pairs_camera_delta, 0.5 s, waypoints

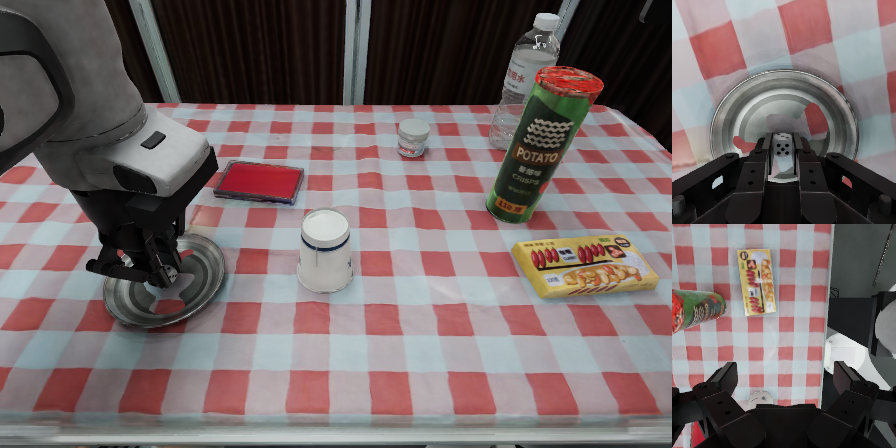R 225 -114 219, 0 73 68, 4 68 -73, 85. L -203 51 431, -2 69 72, -27 69 -67, 16. Camera 377, 2 -69 -72

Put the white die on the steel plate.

L: position x=+3 y=-13 z=-15 rotation rx=-0.1 ry=+0.1 rz=+0.1 grip=+26
